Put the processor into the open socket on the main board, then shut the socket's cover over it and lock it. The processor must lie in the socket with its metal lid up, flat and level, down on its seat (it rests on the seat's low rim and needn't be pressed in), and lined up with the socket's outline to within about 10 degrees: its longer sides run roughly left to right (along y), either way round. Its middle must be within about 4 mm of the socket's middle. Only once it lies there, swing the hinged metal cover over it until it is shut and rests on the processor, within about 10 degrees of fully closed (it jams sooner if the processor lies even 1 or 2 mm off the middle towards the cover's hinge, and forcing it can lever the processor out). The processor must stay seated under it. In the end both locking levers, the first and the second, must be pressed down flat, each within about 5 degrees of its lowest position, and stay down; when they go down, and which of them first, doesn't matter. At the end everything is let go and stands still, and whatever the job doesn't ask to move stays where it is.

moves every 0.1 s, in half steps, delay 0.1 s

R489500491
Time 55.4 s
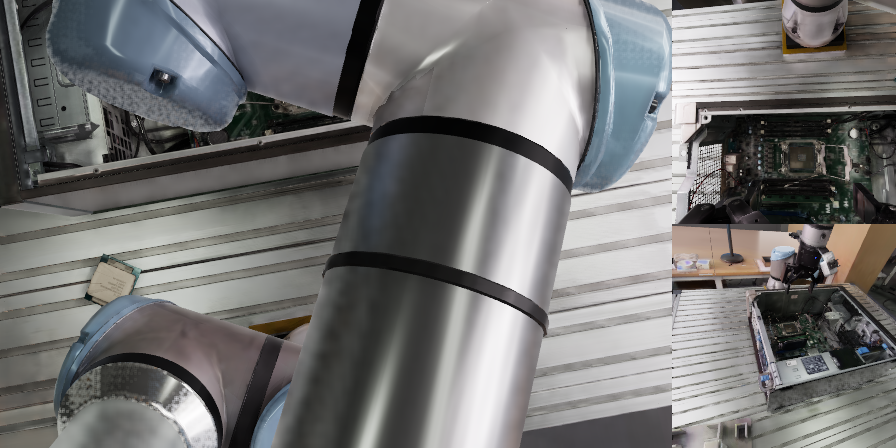C589 R494638291503600493401502485087

R480498484500496500500
R451496462502492502500
R429496444502488502500
R402494423504486502493
R391494414504484502493
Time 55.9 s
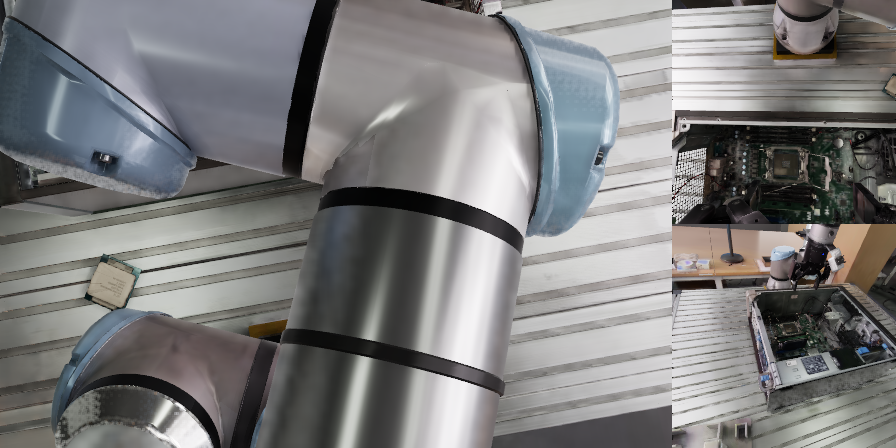C589 R484637284503600494402502480087

R386496405504484503490
R389502401504482503500
R395508396504484503494
R398512393504484502500
R409518394502486502495
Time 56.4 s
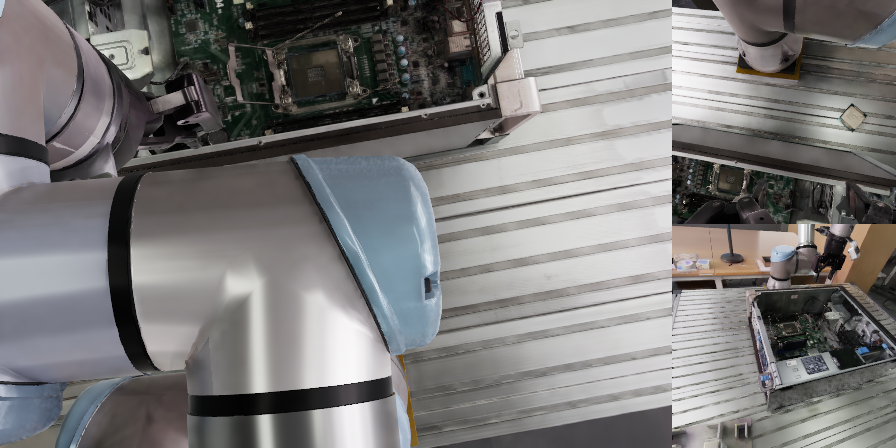C589 R460637262501600498406501467076

R419522395502486502500
R435520413502490502500
R447516428502492502500
R466510456
R476508469500496502500
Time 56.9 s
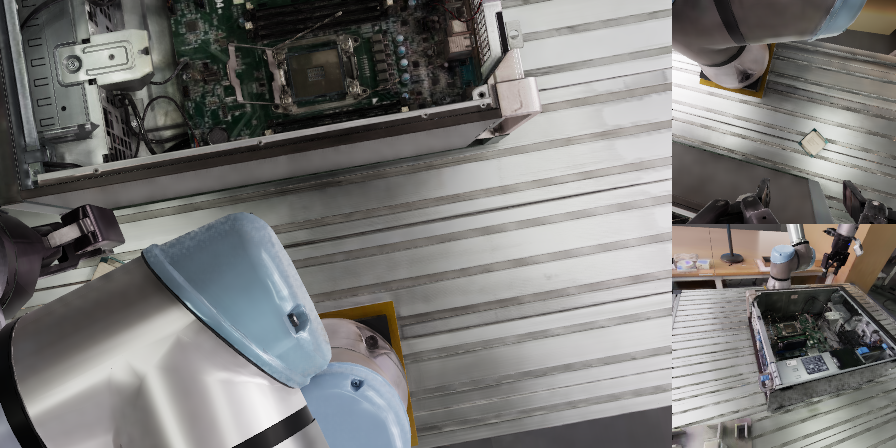C589 R444641242500600500409500459072

R491504489
R495502495
hold
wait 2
R498512496500488500500
R497524490500476500500
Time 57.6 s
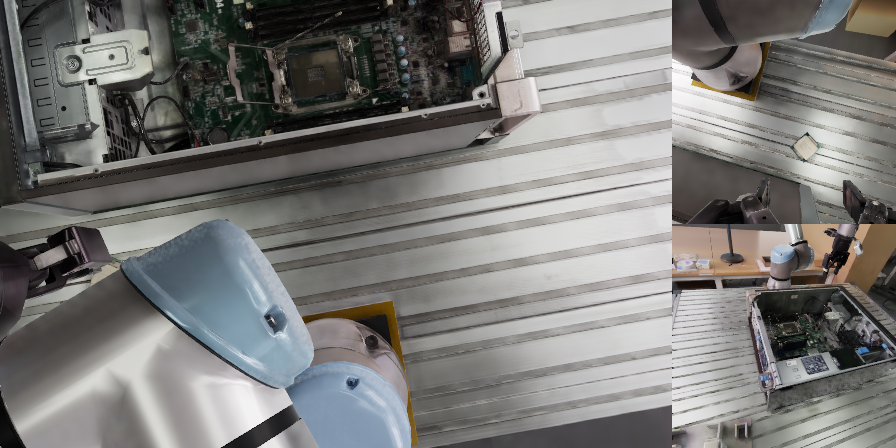C589 R442642239500600500410500457072

R494550481500450500493
R495568476502434500493
R493588479502422498490
R496596484500422498500
R495602493500436498500
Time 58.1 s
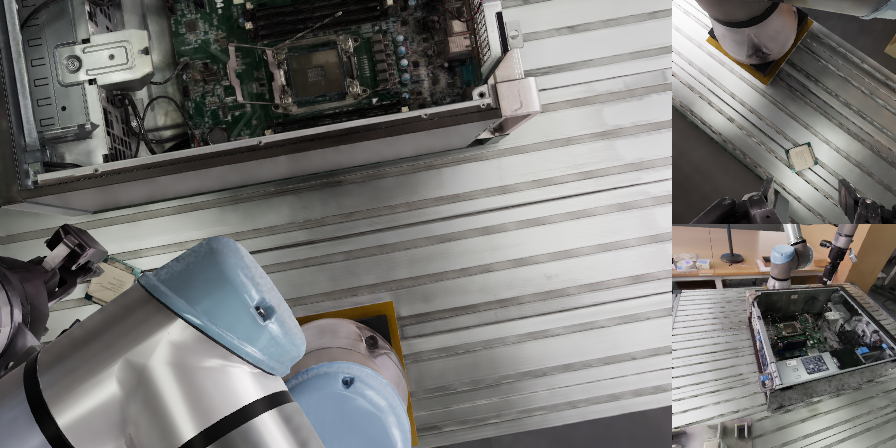C589 R440656235500600500437500422064

R498604498500450500500
R499592506500474500500
R499580508500488500500
R499554508
R498538504
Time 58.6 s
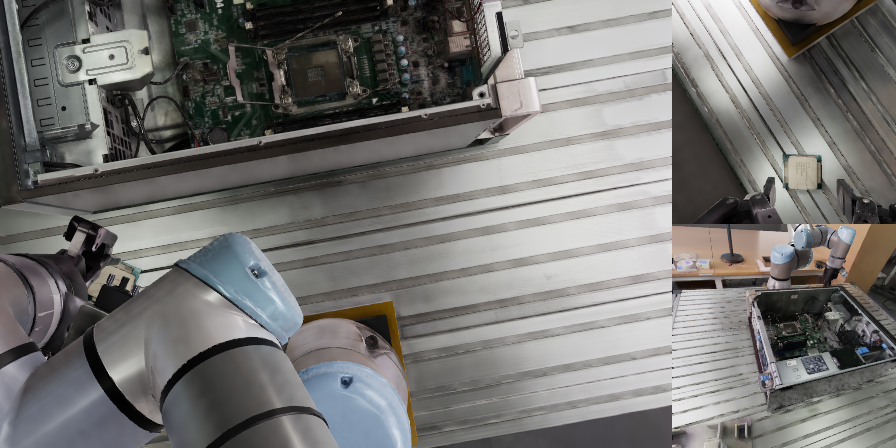C589 R439677235500600500461500408062

R500516502
R500506502
hold
hold
R500512502
R500526502
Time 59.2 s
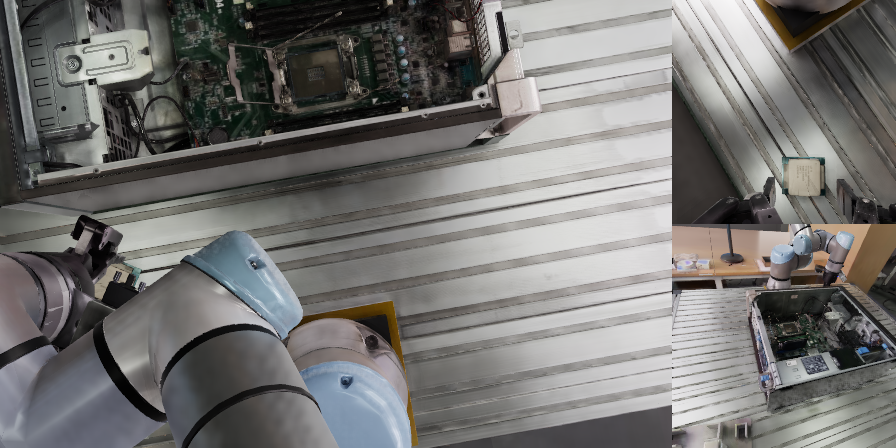C589 R439680236500600500461500408062

R502542502498498500500
R502544500
R502536500
R500524498
R500510500
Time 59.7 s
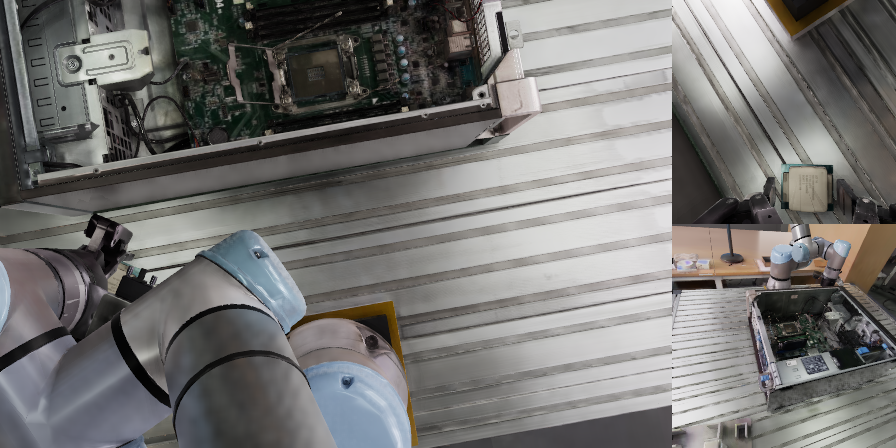C589 R439688236500600500462500407062

R500504500
hold
hold
R500500500500500500483
R500500500500500500483
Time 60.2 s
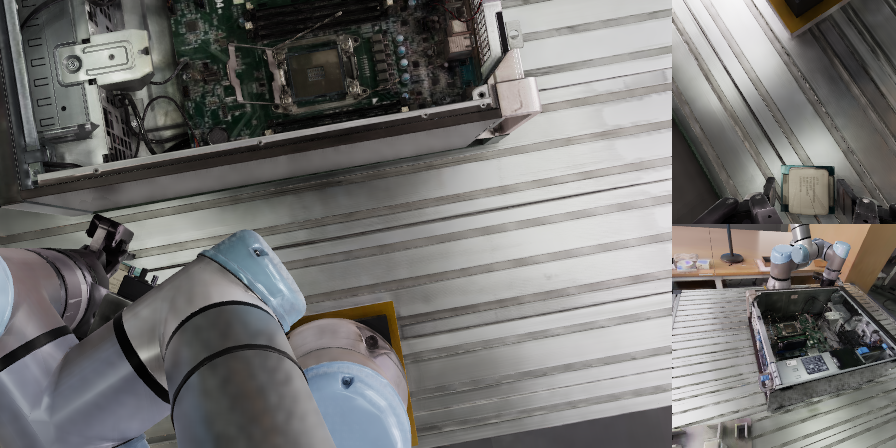C589 R439689236500600500462500407062

R500500500500500500484
R500502498500500500492
R500502498500500500492
R500500498500500500492
R500500500
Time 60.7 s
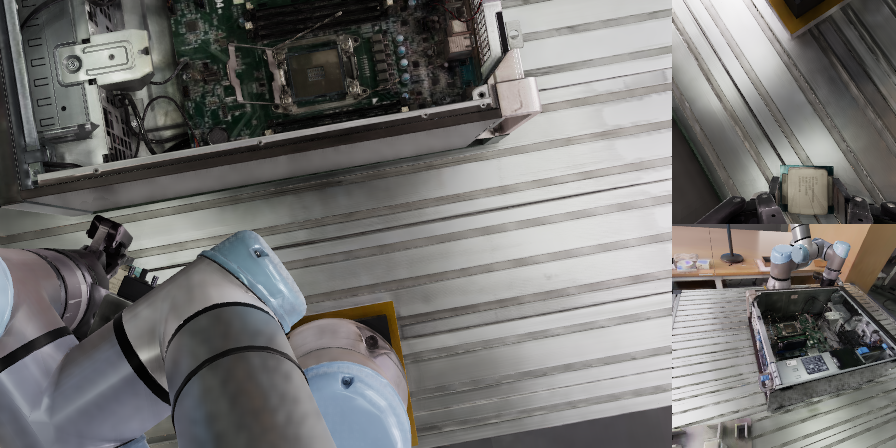C589 R440689236500600500462500407054

R500500500
hold
hold
hold
hold
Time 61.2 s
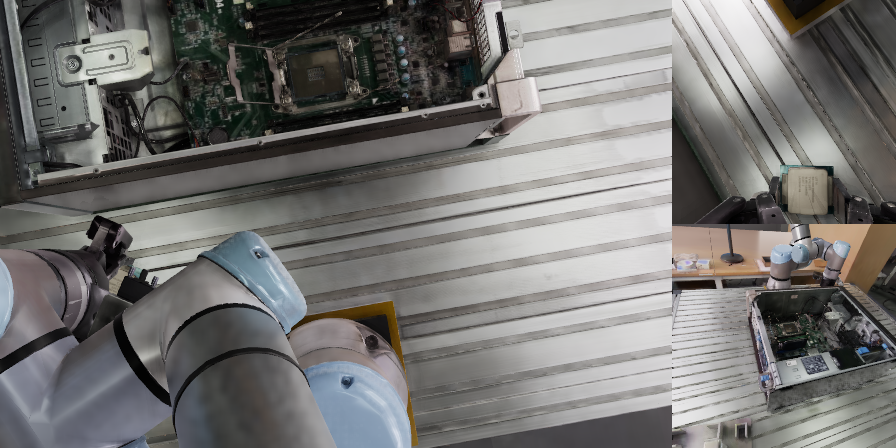C589 R440689236500600500462500407054

R500484500500502500490
R500468500500504500490
R502426498500510500490
R503396496500516500490
R504366500500528500490
R506360503500536500490
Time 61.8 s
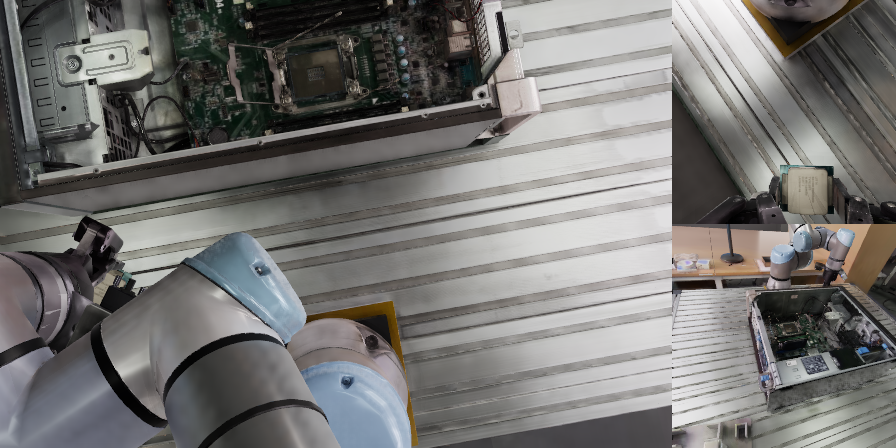C589 R440675235500600499455500410053

R512356517500544500490
R519358524502548502490
R532372549502550502490
R544386563500550500490
R565422587500550500490
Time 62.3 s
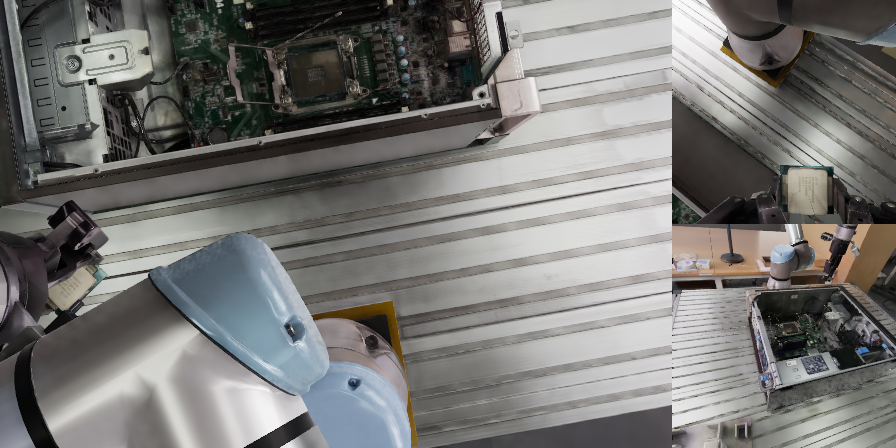C589 R445643241500600500427500432053

R580446597500552500490
R593484606500550500490
R597500605500548500490
R601526601500542500490
R602536596500538500490
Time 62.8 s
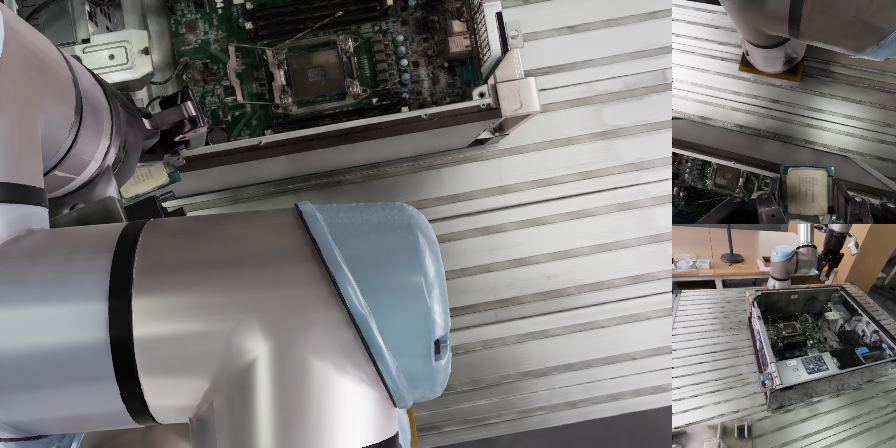C589 R464636264500600500406500465053

R600554593500528500490
R597562589500518500490
R588580580500508500490
R583592573
R563606555
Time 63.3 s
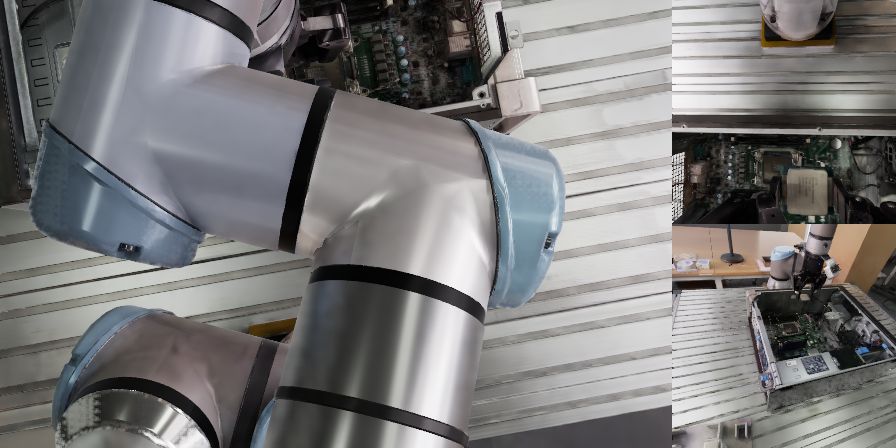C589 R486649285500600501402500482053

R549610540
R527598521
R518584512
R506556503
R504538502
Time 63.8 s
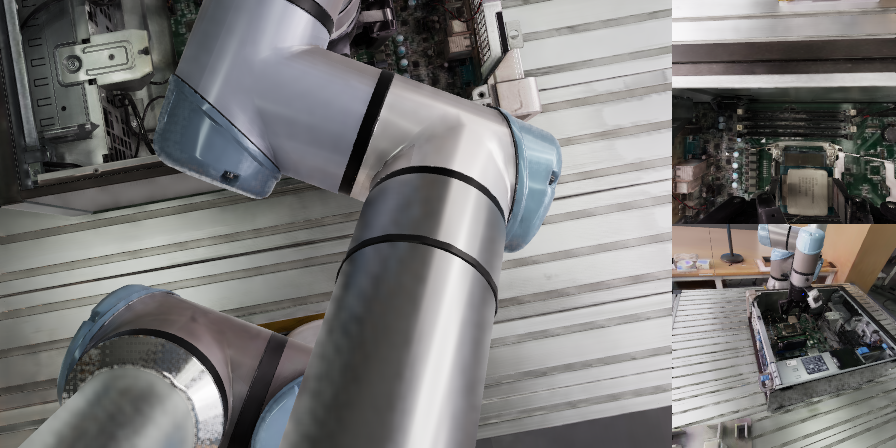C589 R494671292500600500402500482053

R500516500
R500508500
hold
hold
R500512498
R500524498
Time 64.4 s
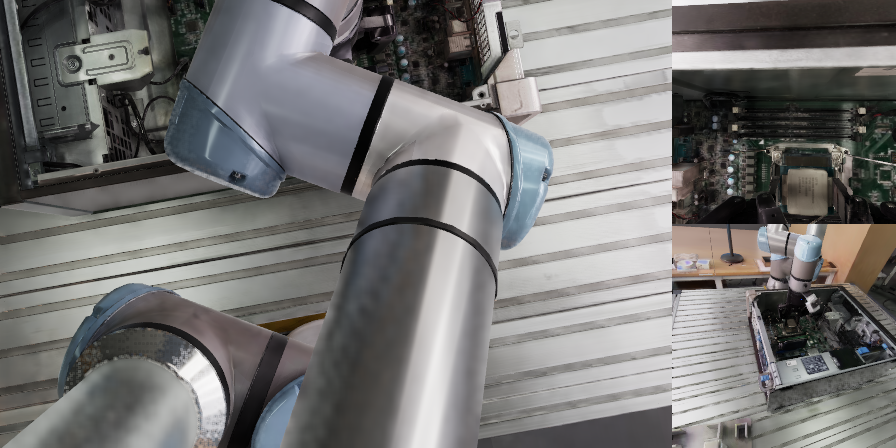C589 R495675292500600500402500482053

R500534496
R500532498
R500526498
R500518500
R500508500
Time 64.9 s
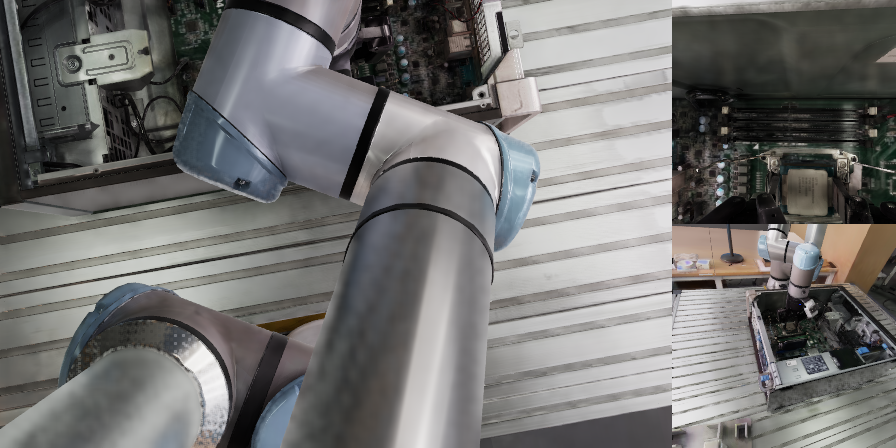C589 R495681292500600500402500482053

hold
hold
hold
R500500500498500500514
hold
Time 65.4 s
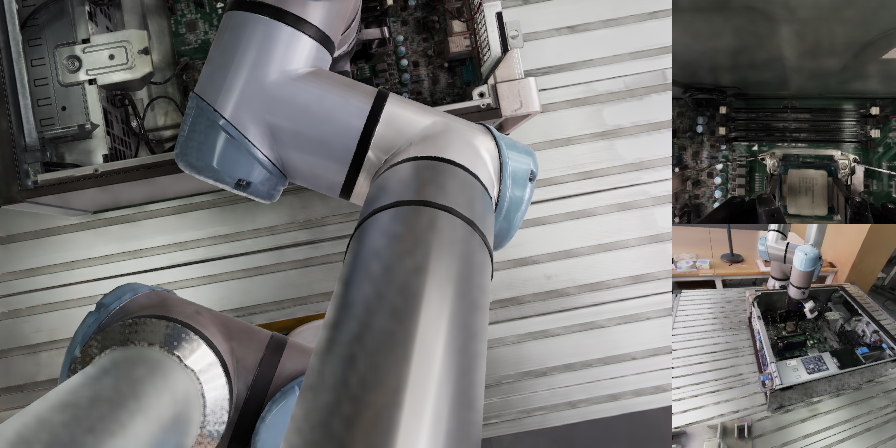C589 R495682292500600500402500482053

hold
R498500500500500500494
R496502498500500500488
R496502498500500500489
hold
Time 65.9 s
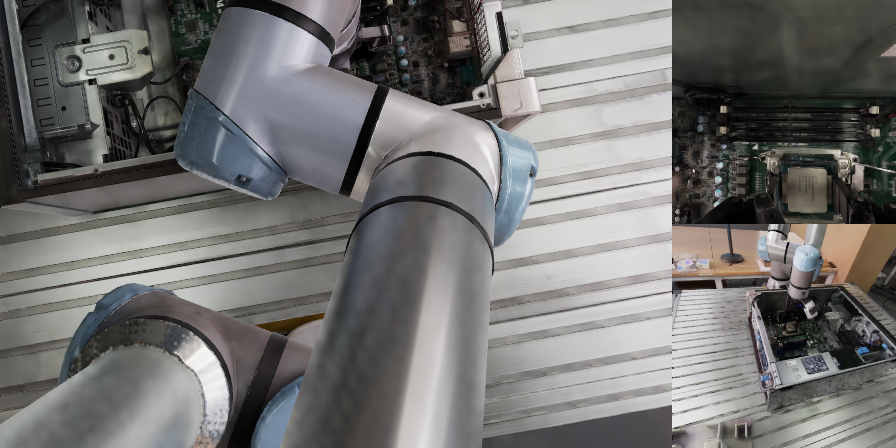C589 R494682292500600500402500482056

hold
hold
R500488500
R500478500
R488456499500500500495
R475446497500500500495
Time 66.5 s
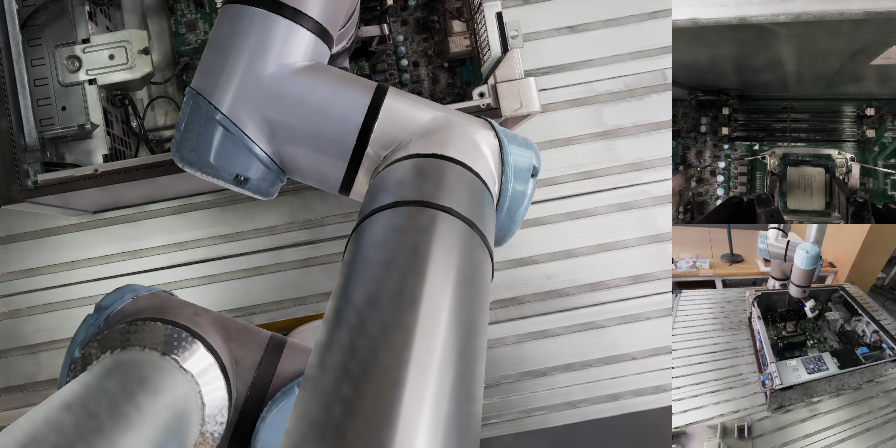C589 R494679292500600499402500482055

R449434492500500500484
R432434488502500500489
R426438489502500500481
R434444490502500500491
R449470492500500500487
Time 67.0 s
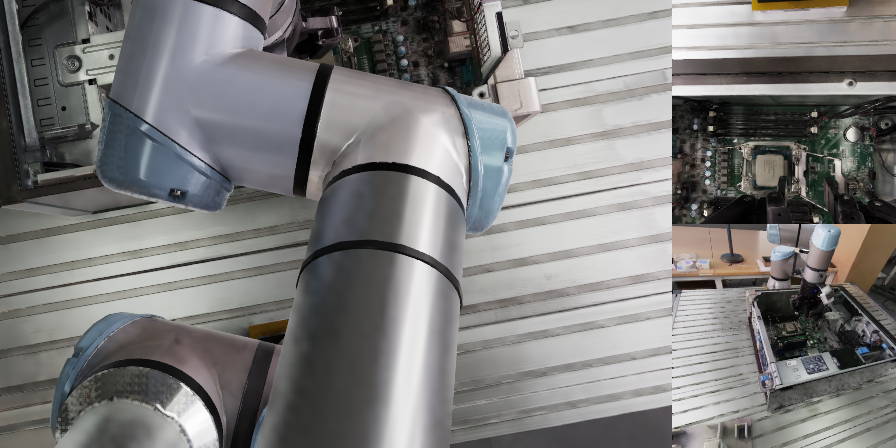C589 R482666289500600500402500482035

R459490493500500500495
R477524497
R488542499
R496546500
R496532500
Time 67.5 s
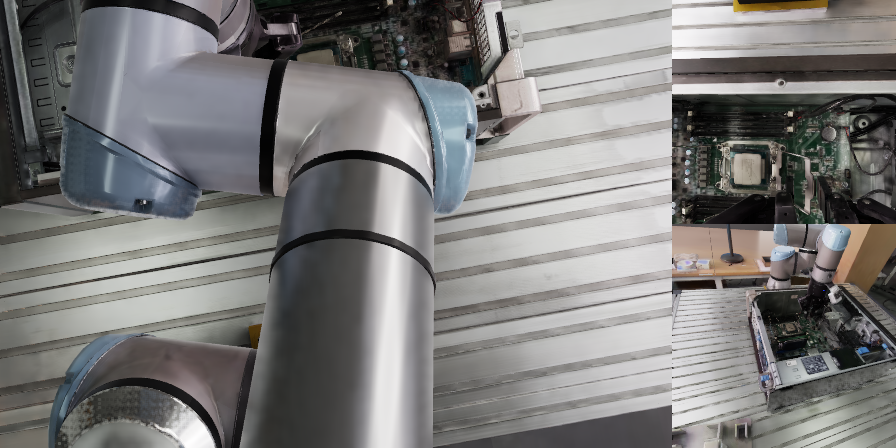C589 R475668288500600499402500482026

R498514500
R500506498
R500500500
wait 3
R506492503
R515486506
R523478505
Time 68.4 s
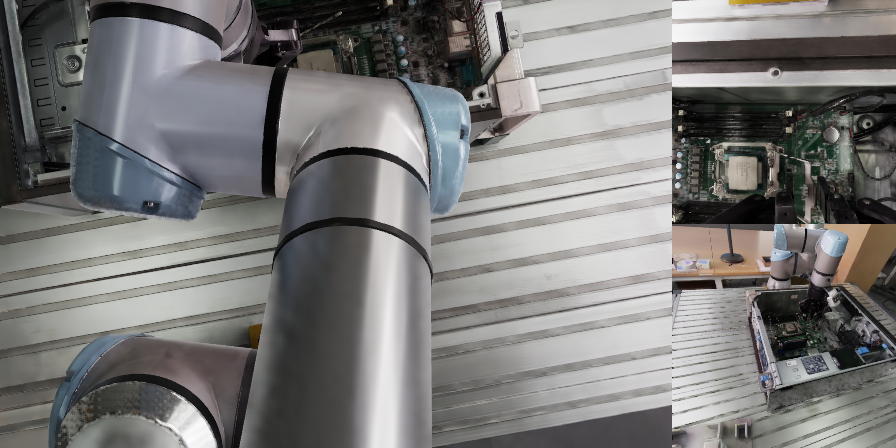C589 R475670288500600499402500482026

R529474507
R539476507500500500496
R547480508
R551492508500500500493
R549500508
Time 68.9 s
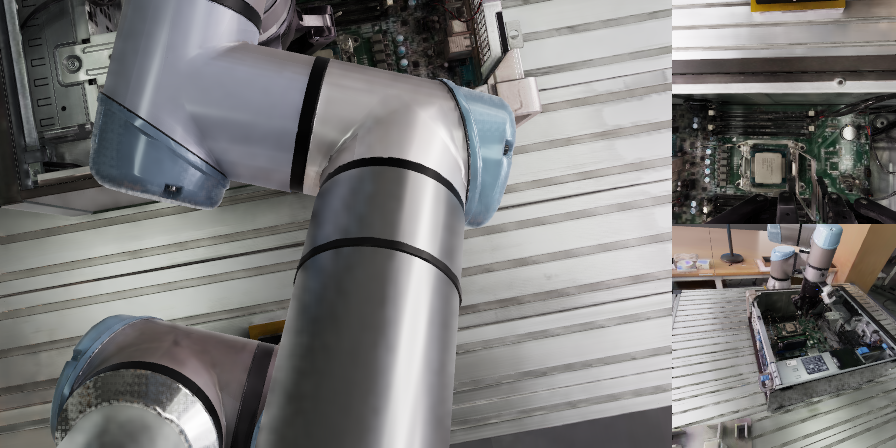C589 R483665290500600499402500482022

R547512508
R547518508
R545526507
R545532507
R539536505
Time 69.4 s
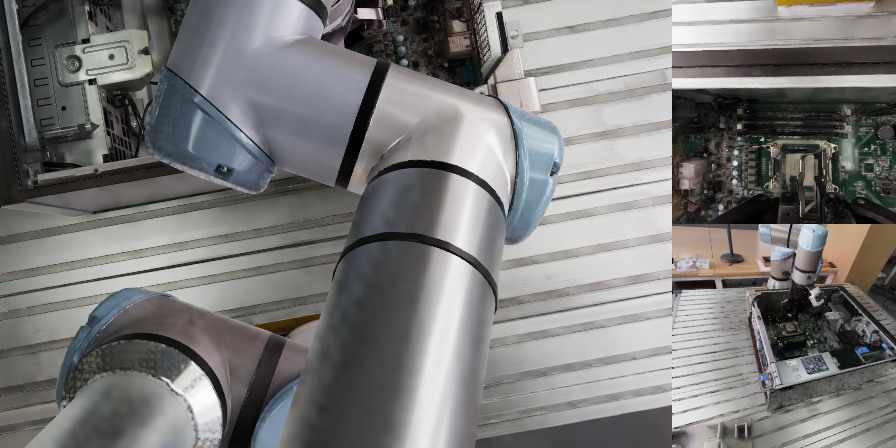C589 R494668292500600500402500482019

R537534506
R529526503
R525520503
R512510501
R506506499
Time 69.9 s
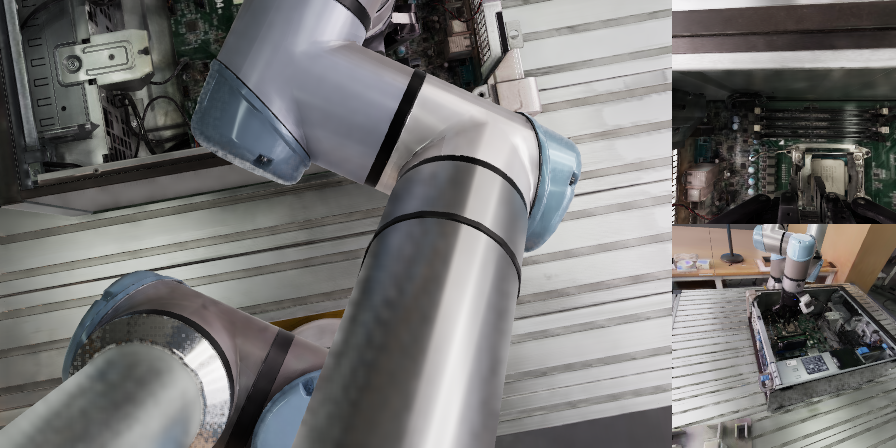C589 R501674293500600500402500482019

hold
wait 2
R514496500497500494495
R526492501492498487495
R557482501484498470483
R577476501477496458488
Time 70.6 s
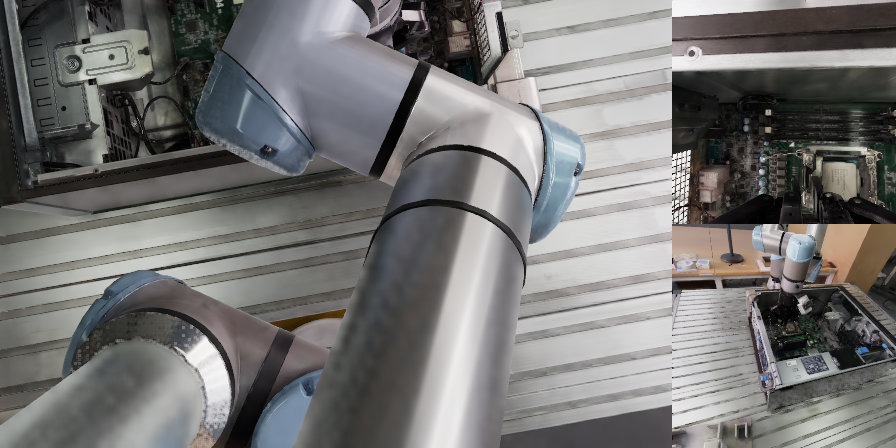C589 R505674293506600497402505481014

R581474484477498462487
R566480466479498476500
R533482458487500492500
R510482463490500497500
R481478474495500505500
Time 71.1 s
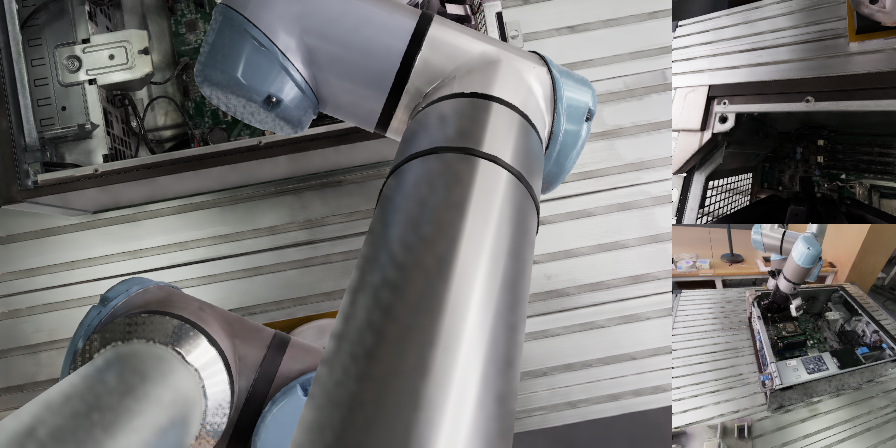C589 R519669288526595482405522478001

R466476482497502508500
R448478490498504514499
R440482491496506519499
R430496488495506527499
R422504487496508531499
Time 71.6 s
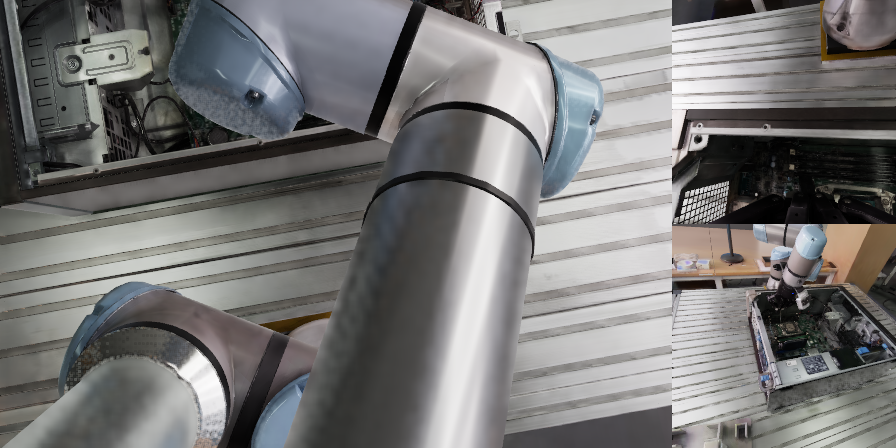C589 R509665284516596478403511479001

R422526485496506521499
R428538487499502508499
R444554487
R456558487
R473552489
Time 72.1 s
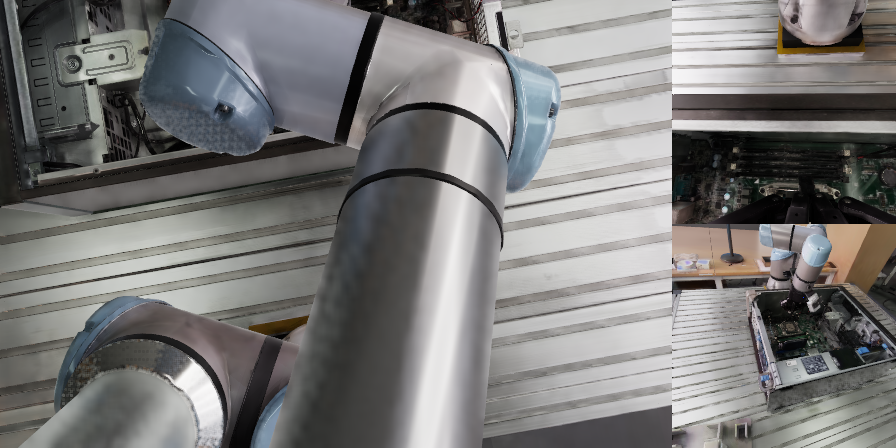C589 R494672281504597476402500482001

R481544492
R494528497
R496522498
R498510500
R498504500
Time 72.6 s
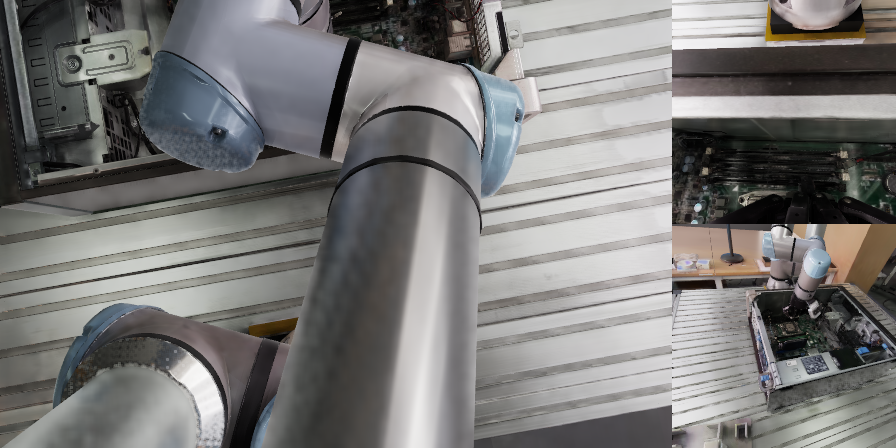C589 R491680280504597476402500482001

hold
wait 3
R500488502
R500476504504500502499
R501460524510500503499
R503452542517500504499
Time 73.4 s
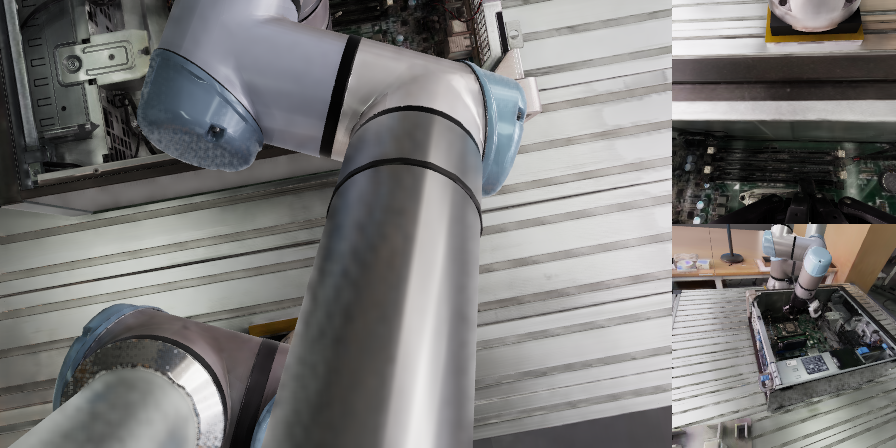C589 R491677280504597478402500482001

R507452572521500504499
R509454590525500505499
R511468593527500505499
R514480581525500505499
R527512555514500502499
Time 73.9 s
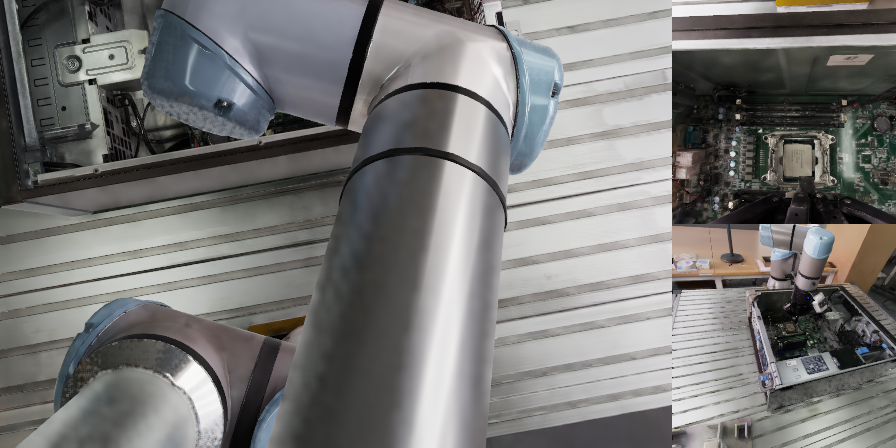C589 R492668297500600495402499482001

R537534538
R540552517
R537556508
R524548501
R512538501
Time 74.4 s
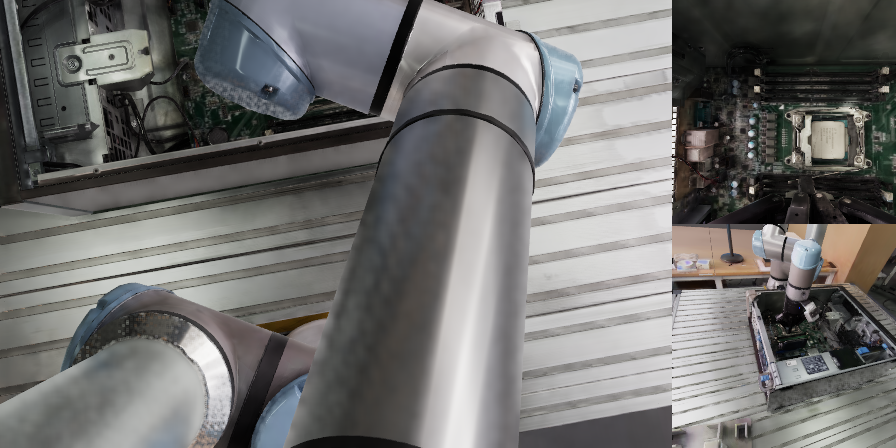C589 R499676304500600500402500482001

R504524500
R504518500
R502510498
R502506498
hold
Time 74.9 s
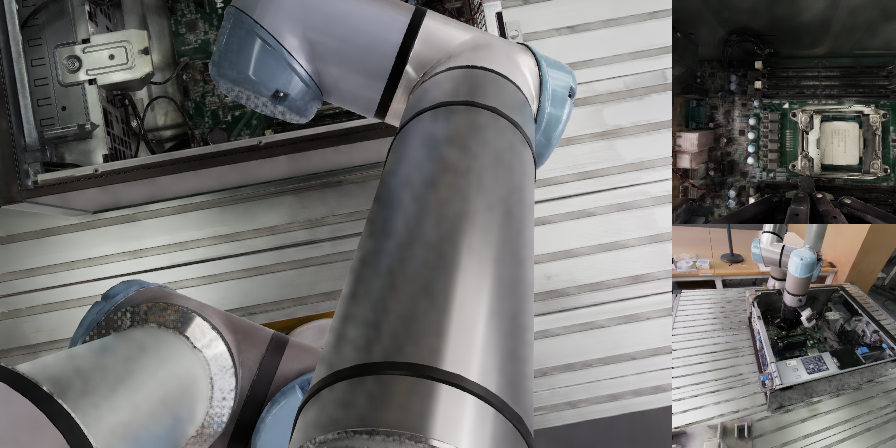C589 R500680304500600500402500482001

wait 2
R500490500
R500478500
R494452499500500500514
R488436497
R459428491502500500534
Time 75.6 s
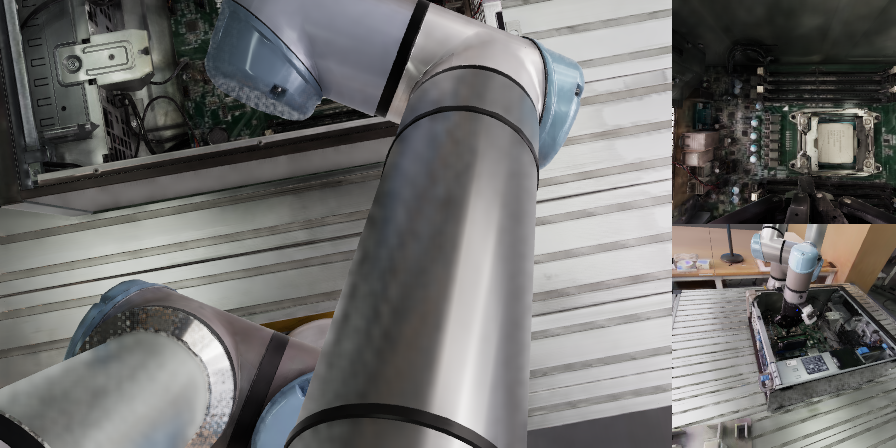C589 R500676304499600499402499482007

R432432486500500500522
R413436480500500500540
R413436482500500500536
R426448485502500500540
R438456487502500500536
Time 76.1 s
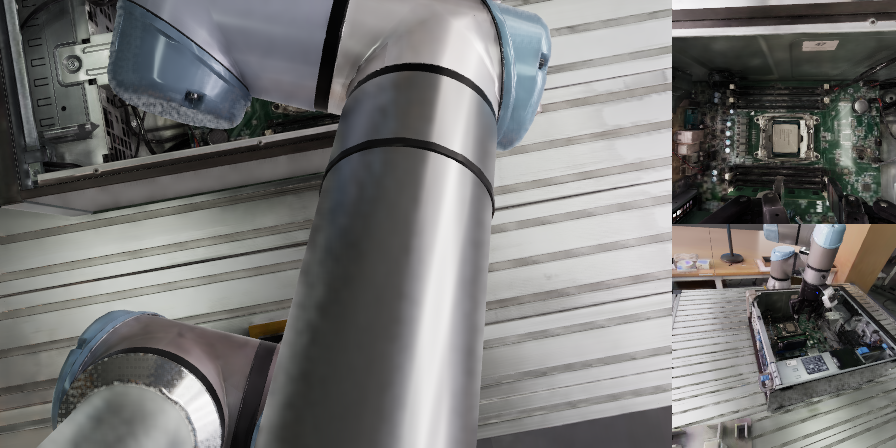C589 R484661300500600500402500482052

R461472491500500500529
R473480495500500500517
R488492499500500500506
R494496501
hold
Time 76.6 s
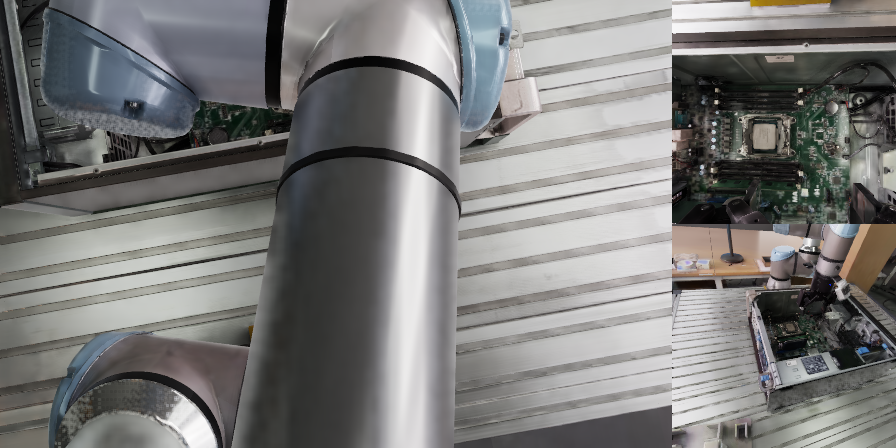C589 R477656299500600500402500482087

hold
hold
hold
hold
hold
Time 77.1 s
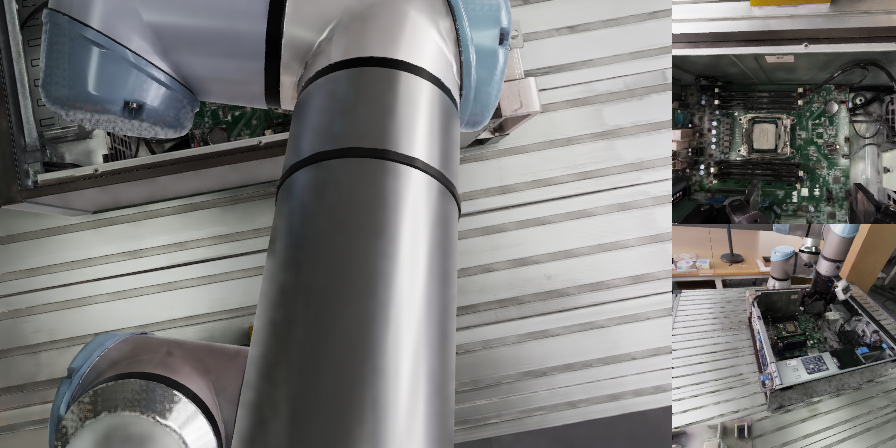C589 R477656299500600500402500482087

hold
hold
hold
hold
hold
